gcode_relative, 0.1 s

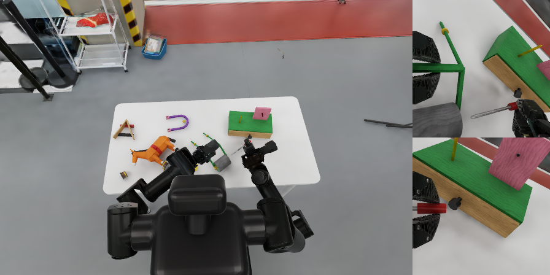R 516 -278 62, 72 -11 -69, -65 -47 -60, 17. L 476 -69 79, 57 -41 -71, -77 -57 -29, 14. Camera -96 -15 1280, 47 -2 -88, -3 -100 0

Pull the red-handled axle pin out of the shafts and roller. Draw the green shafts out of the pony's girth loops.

T1 G91 G1 X0.0 Y0.0 Z0.0 A0.0 B0.0 C0.0 S0.0
T2 G91 G1 X5.0 Y3.5 Z4.3 A0.0 B0.0 C0.0 S0.0
